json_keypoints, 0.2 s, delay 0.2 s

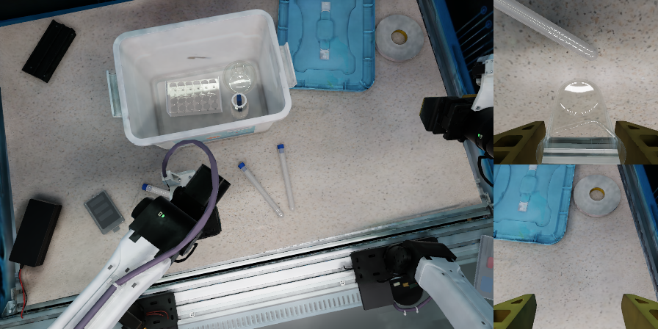R 291 -376 230, 66 -9 -75, -14 -99 0, 56. L 174 115 92, 0 -1 -100, 4 -100 1, 46. Camera 172 13 761, 15 -3 -99, -20 -98 0
{"right": {"points": [211.5, -364.6, 319.9, 295.8, -338.3, 230.1, 285.5, -413.4, 230.5]}, "left": {"points": [174.4, 116.4, 211.8, 175.9, 82.4, 92.2, 173.0, 148.0, 91.5]}}

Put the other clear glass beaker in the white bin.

{"right": {"points": [211.7, -364.6, 320.0, 296.0, -338.0, 230.3, 285.6, -413.8, 230.6]}, "left": {"points": [176.2, 116.7, 215.2, 178.0, 86.3, 95.5, 175.5, 145.0, 95.0]}}
